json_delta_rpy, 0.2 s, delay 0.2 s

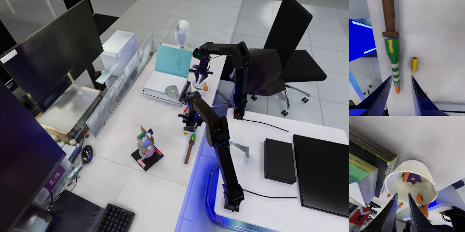R 303 -413 92, 12 30 -95, -89 -38 -24, 22. L 270 -55 59, -2 6 -100, 100 -2 -2, 40. Camera 201 627 1023, 16 -60 -79, -97 -26 0

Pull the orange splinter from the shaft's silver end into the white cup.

{"right": {"position": {"x": 0.0, "y": 0.4, "z": 3.7}, "grip": 0.26}, "left": {"position": {"x": -4.5, "y": -1.0, "z": 0.0}, "rotation": {"roll": -0.5, "pitch": 0.4, "yaw": 0.1}, "grip": 0.47}}
